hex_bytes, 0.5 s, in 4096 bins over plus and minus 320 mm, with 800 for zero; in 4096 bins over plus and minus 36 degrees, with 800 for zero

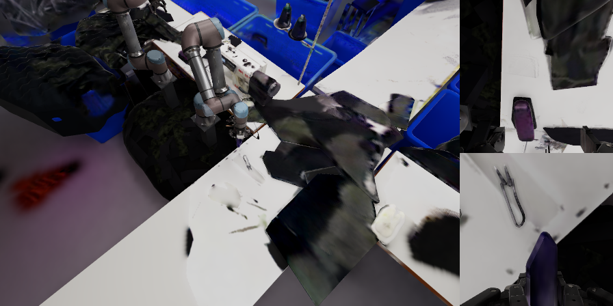R 51 1255 743, 0 100 0, -100 0 0, 37. L -559 1103 1827, 45 82 -36, 62 1 79, 87. Camera 1360, -1 89 45, 100 1 0

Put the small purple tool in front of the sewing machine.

4EF6D98537FD7F42ACFFD800800800800800800000
